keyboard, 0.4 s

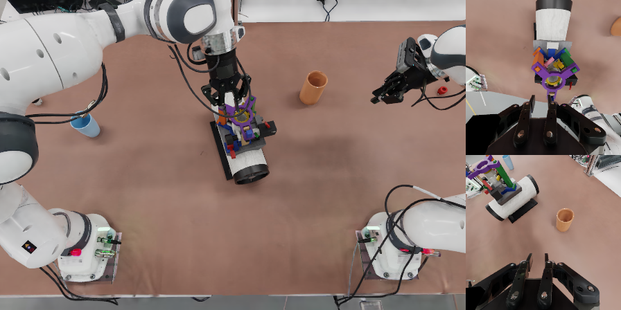R 467 780 497, -45 89 3, 37 15 92, 29. L -6 690 399, 15 89 -43, 94 1 34, 29. Camera 1038, 0 94 35, 100 0 0

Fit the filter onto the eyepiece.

R> d43 f11 w17 k1 e5 l2 x1 L> a43 r3 w16 i1 q1 j1
